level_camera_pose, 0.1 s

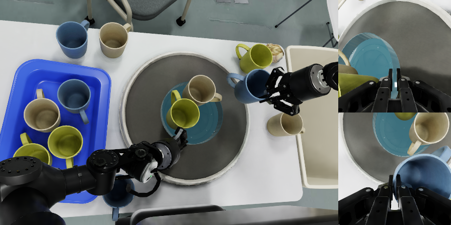R 431 644 201, -21 98 -2, -37 -6 93, 7. L 247 809 90, 60 74 29, -26 53 -81, 10. Camera 874, 24 95 22, 97 -24 0
R608661300479598498463494593007 L562702272560574529474553419010

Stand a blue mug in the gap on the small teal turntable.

R603659296480598491438495579000 L563702272562573530476553419007
